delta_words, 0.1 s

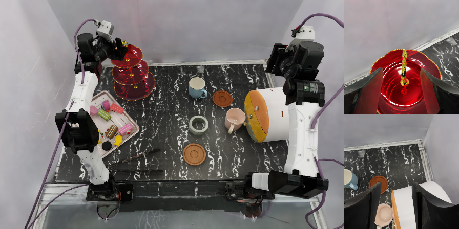R 366 556 541, 12 32 94, 99 0 -13, 48. L -247 646 734, 46 18 87, 88 -1 -47, 56. Camera 965, -2 86 50, 100 3 0

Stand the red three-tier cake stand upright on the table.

R right 1 down 1 away 1 tipaway 0 open 1 L right 9 down 11 away 21 cw 2 close 5
